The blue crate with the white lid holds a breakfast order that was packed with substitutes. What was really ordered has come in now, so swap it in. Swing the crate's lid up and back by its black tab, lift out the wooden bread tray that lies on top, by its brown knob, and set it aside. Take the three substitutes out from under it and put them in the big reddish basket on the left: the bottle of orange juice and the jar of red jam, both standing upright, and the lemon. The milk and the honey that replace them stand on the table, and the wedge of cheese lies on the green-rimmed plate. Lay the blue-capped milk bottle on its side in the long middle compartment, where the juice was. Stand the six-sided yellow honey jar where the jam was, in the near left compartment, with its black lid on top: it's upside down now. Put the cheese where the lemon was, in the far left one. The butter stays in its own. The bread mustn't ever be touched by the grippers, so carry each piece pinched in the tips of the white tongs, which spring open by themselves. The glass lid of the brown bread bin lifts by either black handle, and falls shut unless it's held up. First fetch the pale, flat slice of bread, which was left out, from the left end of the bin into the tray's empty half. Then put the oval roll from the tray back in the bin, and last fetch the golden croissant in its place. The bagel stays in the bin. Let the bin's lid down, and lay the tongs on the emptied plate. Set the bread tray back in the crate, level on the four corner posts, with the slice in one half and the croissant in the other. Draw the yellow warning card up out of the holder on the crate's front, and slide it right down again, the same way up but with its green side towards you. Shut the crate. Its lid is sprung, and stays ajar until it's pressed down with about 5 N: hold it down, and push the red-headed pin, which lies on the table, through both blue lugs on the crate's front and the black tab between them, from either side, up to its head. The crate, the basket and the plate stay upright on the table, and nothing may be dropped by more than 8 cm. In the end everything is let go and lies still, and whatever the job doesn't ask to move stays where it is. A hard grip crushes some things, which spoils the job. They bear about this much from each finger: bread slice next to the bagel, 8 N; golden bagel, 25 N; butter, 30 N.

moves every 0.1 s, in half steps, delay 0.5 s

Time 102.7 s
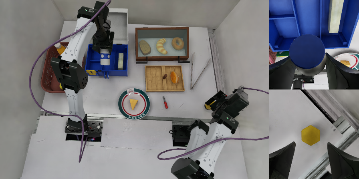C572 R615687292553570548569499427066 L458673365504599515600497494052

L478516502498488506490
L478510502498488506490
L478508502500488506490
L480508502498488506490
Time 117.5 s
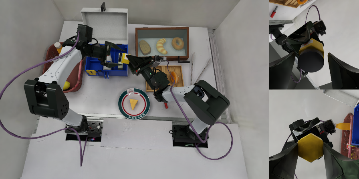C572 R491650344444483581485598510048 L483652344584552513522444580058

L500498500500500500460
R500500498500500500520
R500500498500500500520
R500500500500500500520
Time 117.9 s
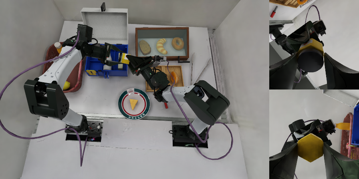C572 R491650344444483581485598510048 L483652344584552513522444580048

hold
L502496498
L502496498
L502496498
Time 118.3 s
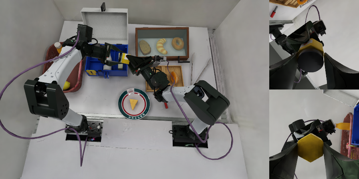C572 R491650344444483581484598510064 L483652344584553514522444580048

R521510486500498498500 L502496500
R542516475500494496500 L502496498
R572548466492496479500 L469500486498506504490
R592576465483500463500 L436502475497512508490
R594586469478502446500 L409510485504516524490
R586598471471504430500 L392522502509516537490
R580596472470502424506 L407540513512516549490
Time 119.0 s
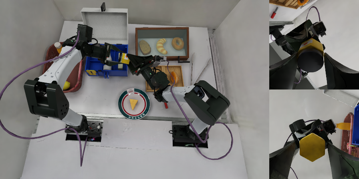C572 R492650343444482581484598510067 L483653344584553514522444580048

R580600470468502422506 L423554516512516555490
R582608470464504421507 L433558513510516557490
R584612469464504421500 L433554517513516559490
R582604472464504423505 L429554522513514559490
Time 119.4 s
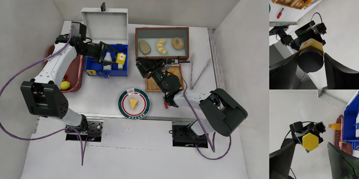C572 R508651340446492584498600508067 L473649344580558514529442576048

R582584476468504424500 L427552522515514559490
R583564478472504428505 L427552522515514559490
R585554479475504430500 L428552524515514561490
R589556479477506430500 L430550527515514561490
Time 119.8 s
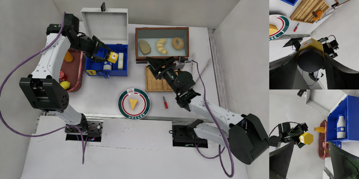C572 R523653337452514587528596500075 L464652348563576517550444566048

R591558483477506430500 L428548530515514563490
R595558487477508430500 L432546529517514563490
R602554490479510431500 L430542533519514563490
R604552494481510431505 L429538540521514563490
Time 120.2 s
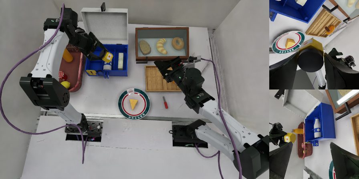C572 R534655335462531587553584493080 L455655352544587523566452558048

R606550496481510433505 L427534544525514564490
R608548500483510433500 L429536548527512564490
R611546503483510433500 L431538547529512562490
R615552507483512433500 L437548541526510556490
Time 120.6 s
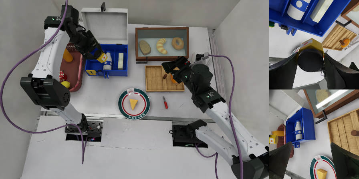C572 R547657335477544587573567486081 L448659354523593528580466549048

R617554511483512431500 L441550539526510550490
R616556515483512433500 L450550530521506540490
R614554517485510435500 L460550523516504531490
R610562524488508443500 L467540519512502525490
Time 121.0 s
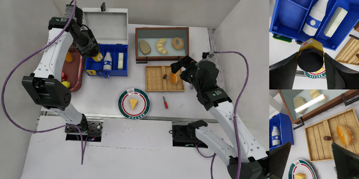C572 R560660335493549587586548480085 L443663358505594535589480541048

R608572526490508451500 L471532514510502519490
R596590519489506465500 L475520510509500517490
R583598514490502477500 L476520504507500515490
R563590505491500487500 L478514502505498514490
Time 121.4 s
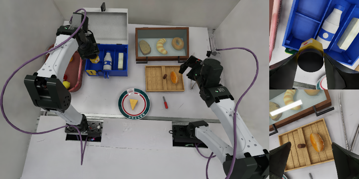C572 R578664338515552584594519472085 L438673360492591540593493536048

R544580503491498493500 L480506504505498514490
R526566500492496497500 L480500506507498513490
R518560497490496499500 L480500506507498513490
R513556491488498499500 L480500506507498513490
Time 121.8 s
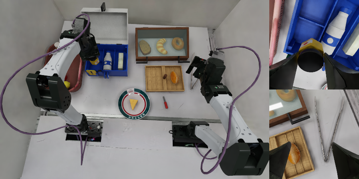C572 R592673341528552581594504466085 L437677360490591540594495535048

R511556485486498499500 L480500506505498514490
R505550484486498499500 L482502503505498512490
R503546484488498501500 L486502503503500508490
R499542486488498501500 L492502501
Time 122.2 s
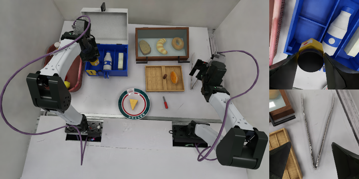C572 R599681342530552580593501464085 L437677360489591541594496534048

R499542486488498501500 L496500500
R497542484488498501500
R497542484488498501500
R499538486488498501500
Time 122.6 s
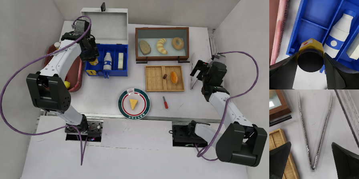C572 R600682342531552579593501464085 L435678360485589542594499535048

R499522492492498499500
R500506498
hold
hold
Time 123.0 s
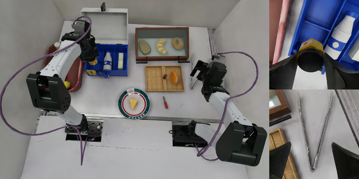C572 R600686340530555578593500464085 L435677360484589543594500534048

hold
L503516510504500500490
L506532522510500499490
L506548522508500499490
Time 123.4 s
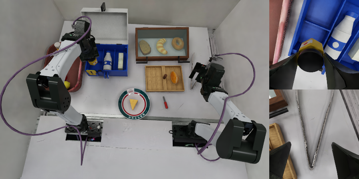C572 R600688340530557577594499465085 L435677360484589543594500534048

L506556520508500499490
L508556519
L507560517504500502490
L507560513
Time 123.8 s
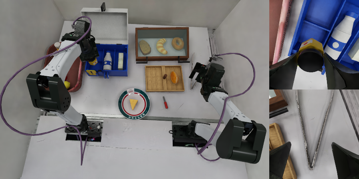C572 R600688340530557577594499465085 L435679361484589543594500534048

L507562513
L503566510496498502490
L500570506494498502490
L500562506494498502490
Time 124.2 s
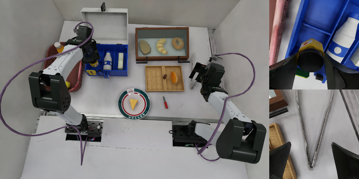C572 R600688340530557577594499465085 L435687361485587546594498534048

L500556502494498502490
L500548500494498502490
L500542498494498502490
L500538498494498502490
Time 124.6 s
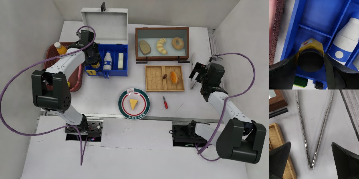C572 R600688340530557577594499465085 L435693361485587546594499534048

L500534498494498502490
L500532500494498502490
L500530498494498502490
L500532498492498503490
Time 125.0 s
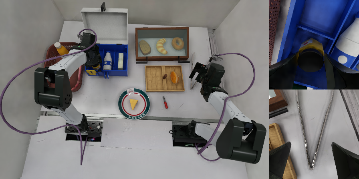C572 R600688340530557577594499465085 L435696361485588546594499534048

L500532498492498503490
L500528496492498501490
L502514498
hold
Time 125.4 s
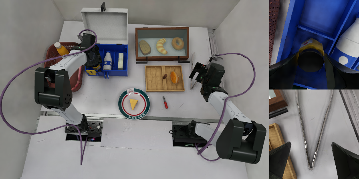C572 R600687340530556577594499465085 L435696361485587546594499534048

hold
L502500502500500500514
L500502500500500500508
L500500502500500500507
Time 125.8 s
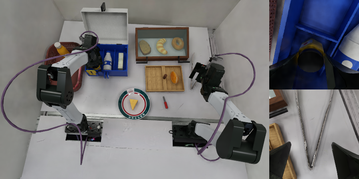C572 R600687340530557577594498465085 L435700361484589543594501534048

L500500500
hold
hold
hold
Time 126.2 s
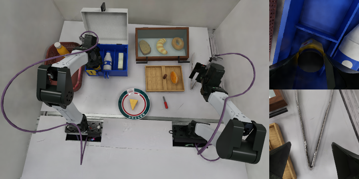C572 R600688340530557577594498465085 L435700361484589543594501534057

L499476486494500500500
L496456472488500501500
L496428468486500501500
L496404468488500501500
L497370466492500501500
L497348458494502500500
L525362440490514503500
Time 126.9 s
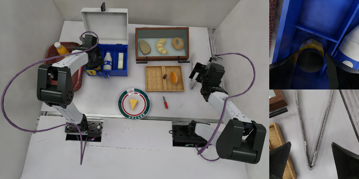C572 R600688340530557577594498465085 L435700360483590541594502534055

L552386420486526503500
L582432397478538506500
L594462388473544508500
L594474386471546508505
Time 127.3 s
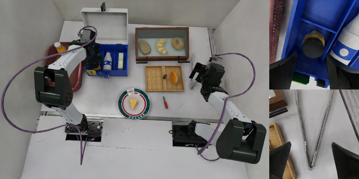C572 R600688340530557577594498465085 L435686359483591538594504534055

L590474391473546508505
L588472395476546506505
L590474397476544506500
L589482401478540504500
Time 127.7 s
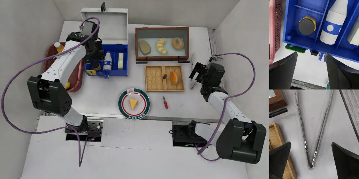C572 R600688340530557577594498465085 L449674348488593534598507516055

L587492405480536502500
L577508410480528502500
L569522412480524502500
L562530417482518501500
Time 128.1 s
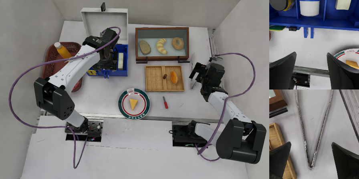C572 R600688340530557577594498465085 L464673336491596528599511495060

L556536417482514501500
L548542418482512503500
L544550420482510503500
L540552423482510503500
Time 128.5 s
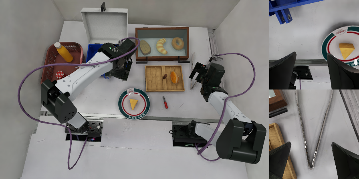C572 R600688340530557577593498465085 L479673324495597524596511475060

L538550425484510503500
L531542433484508503500
L524536442486508505500
L513528455486506505500
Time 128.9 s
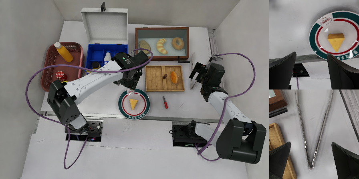C572 R600688340530557577593498465085 L490679312496598520593511464060

L505524461488504505500
L498518468488502505500
L494516470490502505500
L490514475490502507500
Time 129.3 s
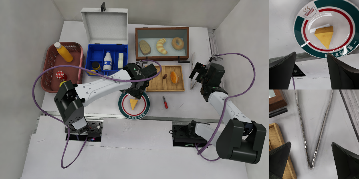C572 R600688340530557577593498465085 L496684304497599517590510458060

L488512479490500507500
L486510481490500507500
L487508483490500505500
L487508483490500505500
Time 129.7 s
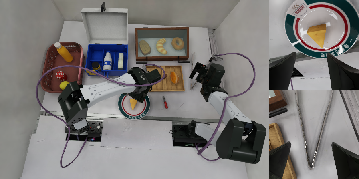C572 R600688340530557577593498465085 L498685301497599516589510456060

L487508483490500505500
L487506485492500505500
L487506487492500505500
L489502491494500504500
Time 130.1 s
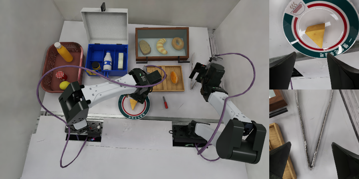C572 R600688340530557577593498465085 L498686301497599516589510456060

L492500495
L494500498
L496500500
hold
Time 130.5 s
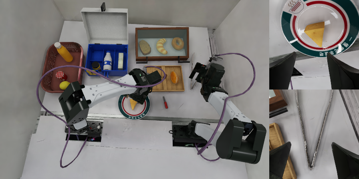C572 R600688340530557577593498465085 L498687299497599513589509456060

hold
hold
hold
L511522515504502496500
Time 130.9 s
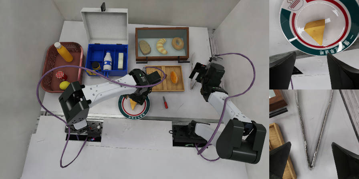C572 R600688340530557577593498465085 L497687299495599511589509455060

L522544526505506492500
L520560529506506494500
L518564531506506494500
L516552527506504494500
L514542523506502494500
L512534519506502494500
L509530517504502496500
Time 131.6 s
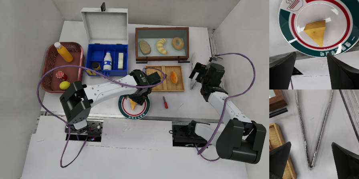C572 R600688340530557577593498465085 L497692299494599511589510455060

L507526515
L505522516
L505520514
L505516512
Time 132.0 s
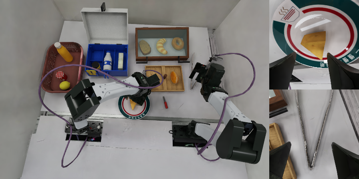C572 R600688340530557577593498465085 L498700300494599511588510454060

L505514512504502498500
L503512512
L503510512
L503506512
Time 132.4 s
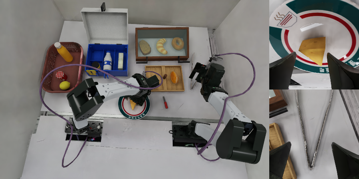C572 R600688340530557577593498465085 L497703300494599511588510455060

L503504512
L505502512
L505502512
L505502512
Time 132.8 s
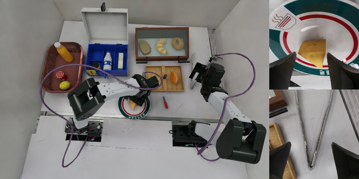C572 R600688340530557577593498465085 L497704300493599511588511455060

L503502512
L501502510
L498502506
L498500504
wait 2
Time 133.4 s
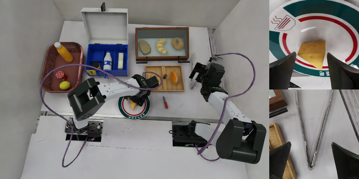C572 R600688340530557577593498465085 L498705301495599511588510454060

hold
hold
hold
L500498500498500500495
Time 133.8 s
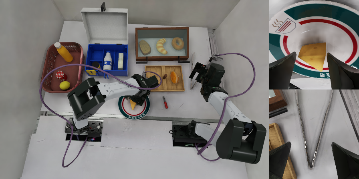C572 R600688340530557577593498465085 L498705301495599512588510454060

L500498500498500500495
L500498500498500500490
L502498498498500500490
L502498498498500500490
L502498498498500500490
